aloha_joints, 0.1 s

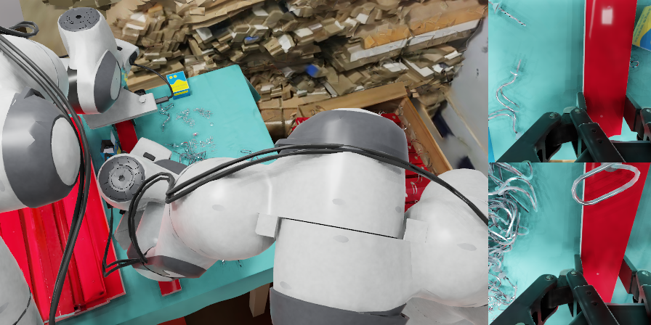R joints -91 -36 144 -128 10 168 51, 409 125 24, 35 -1 -94, 3 100 0, 40. L joints -11 36 -7 -109 6 146 -21, 601 121 23, 1 0 -100, 2 100 0, 40. Camera -55 69 987, 43 -16 -89, -35 -94 0
[-0.184, 0.632, -0.117, -1.911, 0.112, 2.553, -0.368, 0.46, -1.586, -0.637, 2.505, -2.235, 0.170, 2.934, 0.892, 0.46]

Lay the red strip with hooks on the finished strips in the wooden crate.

[-0.182, 0.493, -0.139, -1.925, 0.085, 2.421, -0.368, 0.01, -1.410, -0.463, 2.303, -2.302, 0.094, 2.806, 0.898, 0.00]
